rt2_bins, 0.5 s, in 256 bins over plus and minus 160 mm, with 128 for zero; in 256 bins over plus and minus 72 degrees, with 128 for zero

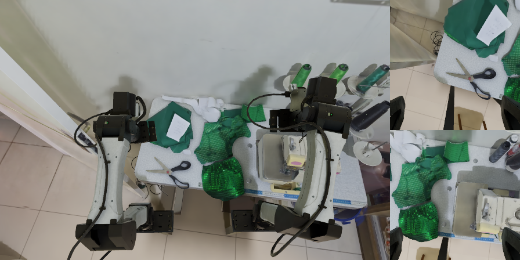R 273 -270 420, 47 -2 -88, 0 -100 2, 98. L 258 231 354, 36 6 -93, 15 -99 -1, 98. Camera -81 30 1048, 46 0 -89, -1 -100 0

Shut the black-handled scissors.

0 128 128 128 128 128 128 0 112 91 27 121 146 175 0
